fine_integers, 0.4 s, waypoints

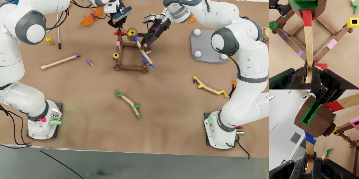R 371 -30 210, -80 58 -16, 45 41 -79, 17. L 516 108 187, -19 -17 -97, -66 75 0, 12. Camera -262 -6 1205, 35 0 -94, 5 -100 2
37068,-3022,21008,-12146,-12394,2252,1691,51642,10835,18748,10249,-27126,1319,1224

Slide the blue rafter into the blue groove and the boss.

36795,-2564,21021,-12475,-12038,1776,11,52117,10178,18758,9482,-27345,1181,0
